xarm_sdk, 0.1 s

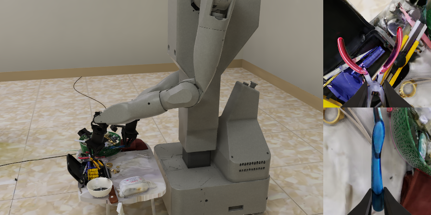R 351 -117 64, 25 4 -97, 14 -99 -1, 15. L 526 -1 81, 22 -21 -95, -66 -76 1, 21. Base. Camera 554 1694 937, -20 -92 -34, -98 21 0
right.set_servo_cartesian([351.2, -116.7, 63.7, -179.6, -14.8, 8.0])
right.set_gripper_position(138)
left.set_servo_cartesian([526.4, -1.2, 81.4, 179.1, -17.9, -40.7])
left.set_gripper_position(203)
base.move(0.0, 0.0, 0.0)

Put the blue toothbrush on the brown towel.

right.set_servo_cartesian([349.3, -121.5, 63.3, -180.1, -14.7, 8.3])
right.set_gripper_position(76)
left.set_servo_cartesian([526.7, -1.4, 81.8, 179.0, -17.9, -40.7])
left.set_gripper_position(144)
base.move(-0.1, -0.2, 0.0)
